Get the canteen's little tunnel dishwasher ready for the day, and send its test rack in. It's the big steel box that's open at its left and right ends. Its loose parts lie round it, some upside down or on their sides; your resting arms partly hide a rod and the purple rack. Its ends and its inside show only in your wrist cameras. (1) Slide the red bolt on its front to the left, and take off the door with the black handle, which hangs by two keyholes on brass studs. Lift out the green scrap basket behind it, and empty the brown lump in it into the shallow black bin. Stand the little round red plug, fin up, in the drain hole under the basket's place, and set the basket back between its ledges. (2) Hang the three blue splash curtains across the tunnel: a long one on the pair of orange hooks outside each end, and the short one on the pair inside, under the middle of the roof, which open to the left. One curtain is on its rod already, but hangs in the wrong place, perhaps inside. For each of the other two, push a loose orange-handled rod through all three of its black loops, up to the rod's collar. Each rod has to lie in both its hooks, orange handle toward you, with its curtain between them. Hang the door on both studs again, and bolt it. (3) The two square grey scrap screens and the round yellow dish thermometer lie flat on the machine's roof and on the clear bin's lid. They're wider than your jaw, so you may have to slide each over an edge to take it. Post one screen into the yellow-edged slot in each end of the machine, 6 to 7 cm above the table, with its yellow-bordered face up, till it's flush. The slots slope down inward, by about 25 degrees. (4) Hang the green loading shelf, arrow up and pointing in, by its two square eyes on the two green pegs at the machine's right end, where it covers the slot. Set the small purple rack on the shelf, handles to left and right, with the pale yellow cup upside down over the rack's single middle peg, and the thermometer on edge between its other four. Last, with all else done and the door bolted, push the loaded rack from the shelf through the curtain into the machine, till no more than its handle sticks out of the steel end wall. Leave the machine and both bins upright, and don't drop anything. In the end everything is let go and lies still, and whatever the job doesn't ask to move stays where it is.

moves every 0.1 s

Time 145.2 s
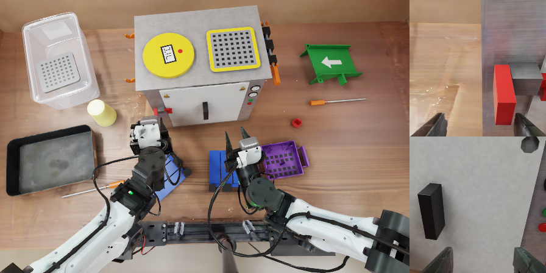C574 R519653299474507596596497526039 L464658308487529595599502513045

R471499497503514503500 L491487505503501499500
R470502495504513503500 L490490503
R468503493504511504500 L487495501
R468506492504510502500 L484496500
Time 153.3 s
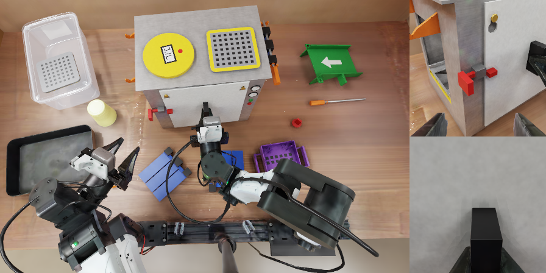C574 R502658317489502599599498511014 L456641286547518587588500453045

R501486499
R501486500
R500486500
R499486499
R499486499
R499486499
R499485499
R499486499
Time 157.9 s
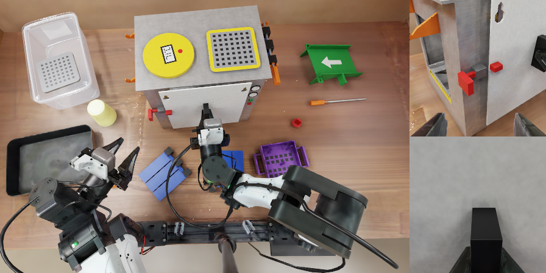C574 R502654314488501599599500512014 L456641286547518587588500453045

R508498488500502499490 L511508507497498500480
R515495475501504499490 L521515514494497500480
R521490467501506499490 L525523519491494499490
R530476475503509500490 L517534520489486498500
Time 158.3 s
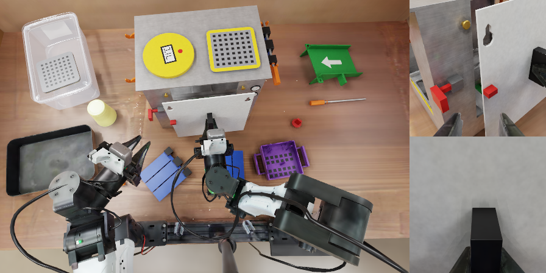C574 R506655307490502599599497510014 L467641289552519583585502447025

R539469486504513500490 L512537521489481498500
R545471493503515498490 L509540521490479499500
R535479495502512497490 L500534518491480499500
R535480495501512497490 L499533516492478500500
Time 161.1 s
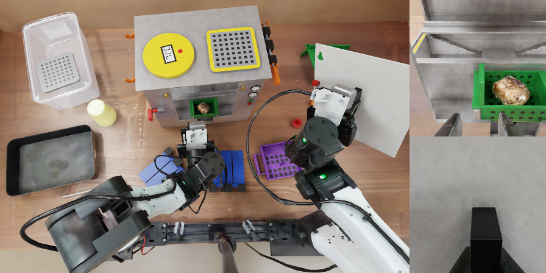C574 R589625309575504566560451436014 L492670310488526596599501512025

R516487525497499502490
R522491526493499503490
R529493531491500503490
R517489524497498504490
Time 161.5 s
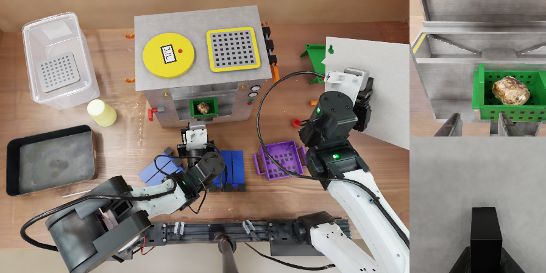C574 R598627316577514563558442442014 L492670310488526596599501512025

R517494522496497506490
R522499522493498508490
R526500522493500508490
R525504522493499510490
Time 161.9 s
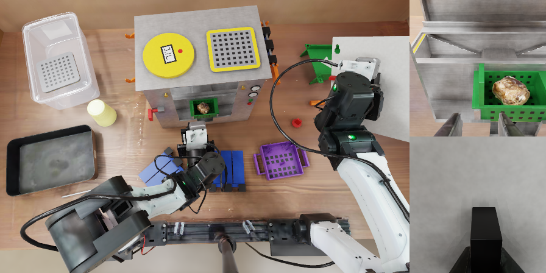C574 R606632321576528559561438451014 L492670310488526596599501512025

R526508520492498512490
R520504516495499511490
R519507514495498512490
R520511512493499514490
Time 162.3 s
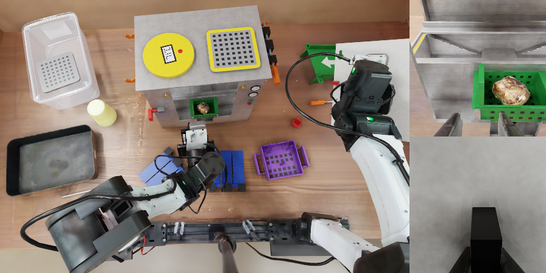C574 R614640323572546552568438461014 L492670310488526596599501512025

R516505510496499511490
R515508508496499512490
R515511504494499515490
R518517500492500517490
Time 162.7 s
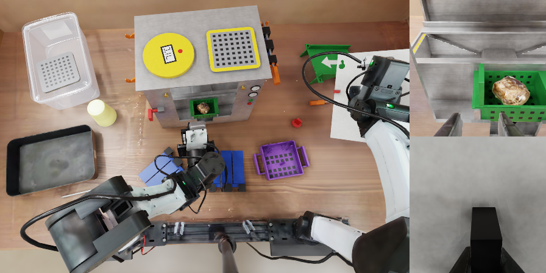C574 R620648322564563544577444469014 L492670310488526596599501512025

R516520499491500518490
R511521497491499519490
R509520496492498519490
R506520493492498519490
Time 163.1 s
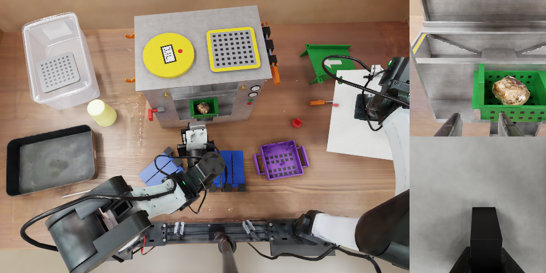C574 R624660316549582530587458475014 L492670310488526596599501512025

R505520491492497520490
R503521489491497520490
R503522488491496519490
R503523486491495519490
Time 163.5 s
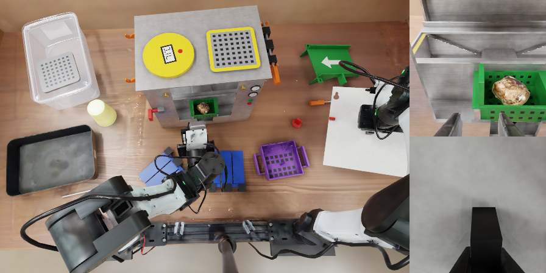C574 R625670308528595515595475479014 L492670310488526596599501512025

R504524485491495519490
R503514493495495513490
R504516493496495512490
R505518491496495513490
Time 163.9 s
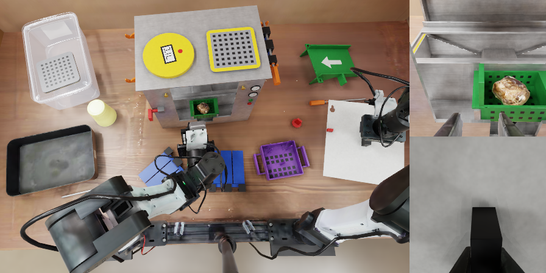C574 R626678302512599505598489482014 L492670310488526596599501512025

R506519490496496512490
R504521494497496510490
R502518499499496507490
R501518500500496505490
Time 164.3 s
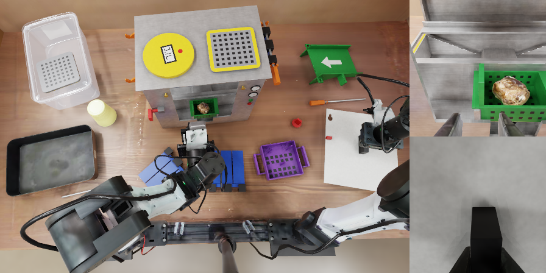C574 R627686298503600500599497484014 L492670310488526596599501512025

R501513500500497504490
R499513499500498503490
R497515498499498503490
R497516498499499503490
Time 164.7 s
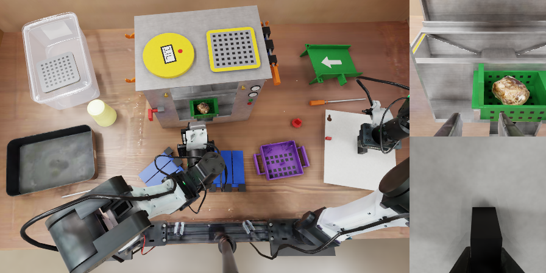C574 R628689299503600501599497485014 L492670310488526596599501512025

R496515498499499503490
R496514498499499503490
R497513498499499503490
R496513498499499503490
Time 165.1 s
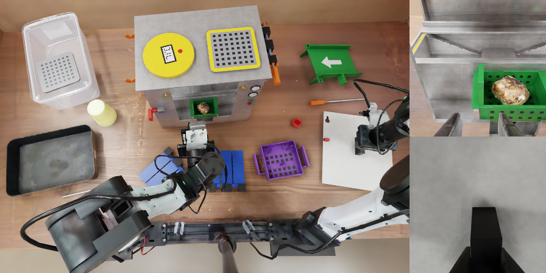C574 R628692299503600501599498485014 L492670310488526596599501512025

R496511498500499503490
R496508497
R496506498
R497505498
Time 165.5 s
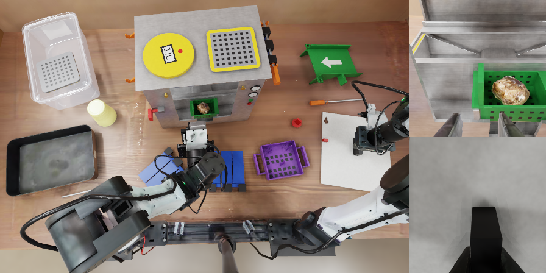C574 R628694299502600501599498485014 L492670310488526596599501512025

R497504498
R497505498
R498504498
R498503499
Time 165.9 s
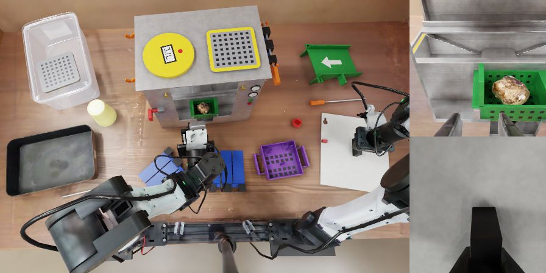C574 R627695298500600501599500485014 L492670310488526596599501512025

hold
hold
hold
L498505512
L497508521
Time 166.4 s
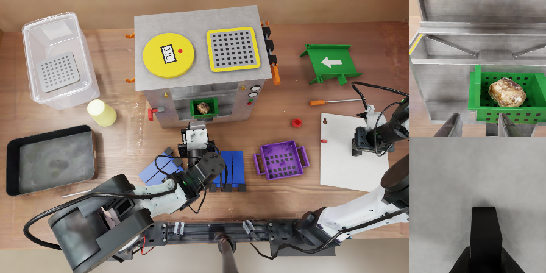C574 R627695299500600501599500486014 L493671312489525596599499512025

L496511524
L497507525
L500501525
L502498524
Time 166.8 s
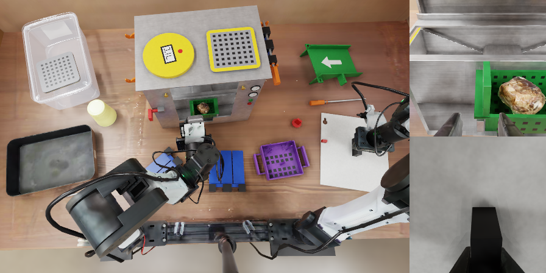C574 R627695299500600501599500486014 L491675317488527596599501512025

L502496519
L502495517
L502494517
L501494517
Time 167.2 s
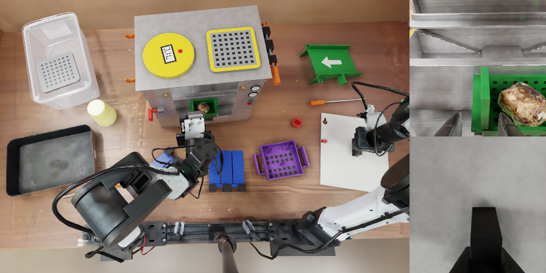C574 R627695299500600501599500486014 L491676320489528595599501511025

L501494517
L501494518
L501494517
L501494514
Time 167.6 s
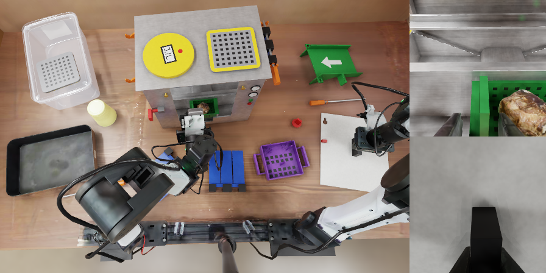C574 R627695299500600501599500486014 L491677323489528595599501511025

L501493511
L501493510
L500493510
L500493510
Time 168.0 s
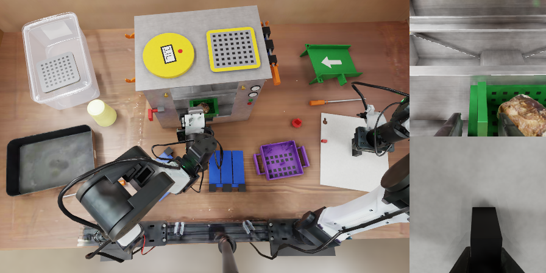C574 R627695298500600501599500486014 L491677324489527596599501511025

L500494507
L501496504
L500498502
hold
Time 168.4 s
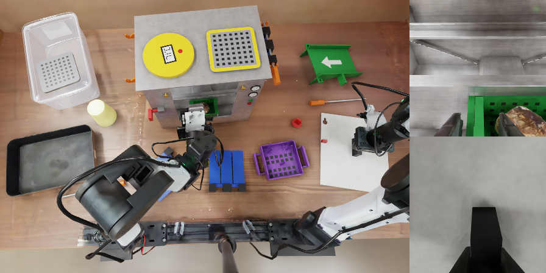C574 R627695298500600501599500486014 L491675325489526596599501511025

hold
hold
hold
R500500500500500500523 L500500500500500500476
R500500500500500500523 L500500500500500500476
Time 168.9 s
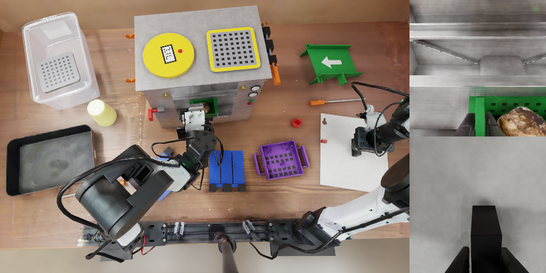C574 R627695298500600501599500486026 L491675325489526596599501511006

R501500500500500500518 L500500500500500500494
R501499501
R501498501
R501498501
R501483501
R500469501
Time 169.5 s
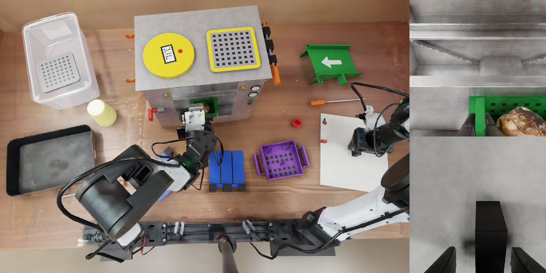C574 R626695297497600498599502486035 L491675325489526596599501511005

R503454504
R508456511505500495500
R504457516511495495500 L500490499
R496461517515490498500 L500479499
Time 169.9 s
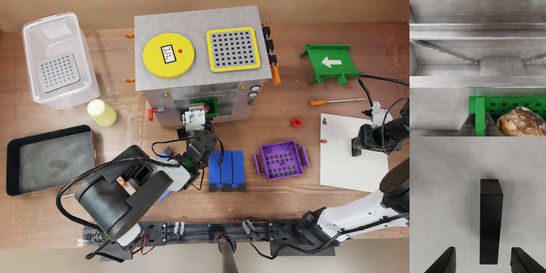C574 R626686297497600499599503487035 L491675325489527596599502511005

R487467518518485501500 L501474487
R480473521521482503500 L502472476502500497497
R475482518519481505500 L499475463503499497497
R473488517518481506500 L497484454503498497497
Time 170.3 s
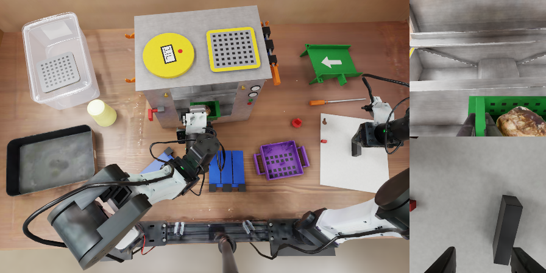C574 R621681301493599513600507502035 L492669319491528595600504508005

R475490515516483505500 L495492458503497497497
R475489515516483504500 L484494460502494498497
R474488515517483504500 L474494461501492500497
R475488515516484504500 L471493463502491499497
